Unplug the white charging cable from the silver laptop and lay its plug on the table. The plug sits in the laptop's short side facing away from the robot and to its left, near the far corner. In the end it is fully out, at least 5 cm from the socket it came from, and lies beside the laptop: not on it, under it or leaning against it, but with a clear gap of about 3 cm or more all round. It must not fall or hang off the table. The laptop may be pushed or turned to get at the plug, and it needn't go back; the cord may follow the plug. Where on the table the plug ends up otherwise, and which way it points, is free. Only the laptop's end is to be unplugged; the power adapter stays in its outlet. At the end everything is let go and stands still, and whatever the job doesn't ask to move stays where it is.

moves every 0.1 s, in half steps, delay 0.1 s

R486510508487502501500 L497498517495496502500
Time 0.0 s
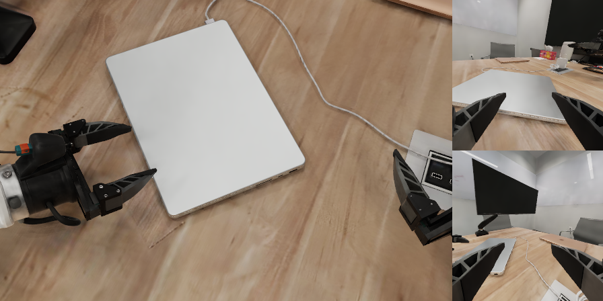C561 R559647336457501590590499543081e561635204 L470673347587520545548488413081e374620262

R473522517477504502500 L493496532487490506500
R454528523477502502500 L490486551487490506500
R445532529478502501500 L490482560490492507500
R455524523486500502500 L488484551494492505500
R454522523486500502500 L491486552495492502500
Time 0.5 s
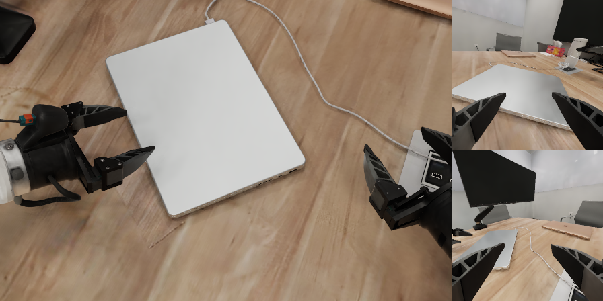C561 R551654341460517590591508540081e559636207 L468672356583529548554482418081e376619265

R454534530483504501500 L489494558491492504500
R442534531484502503500 L490492564491492504500
R442536531484502503500 L491496563493494503500
R444536532483502501500 L492500565493494503500
R442538533481500502500 L490502566493492503500
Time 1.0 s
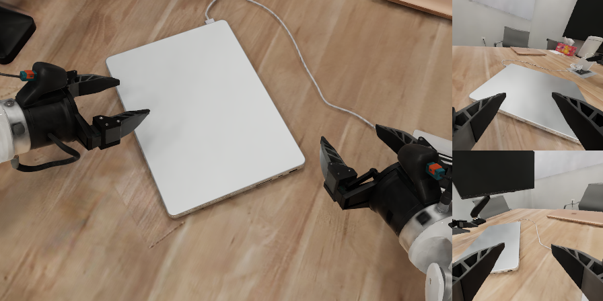C561 R539663348462530587592515535081e554637214 L464673370578537551560478423081e381620271

R462522524489500501500 L497496546496494500500
R462520524489502501500 L498504543494494501500
R455534527483504501500 L493516552491494504500
R442536531484500503500 L493514562491494504500
R465518520492500501500 L500502539
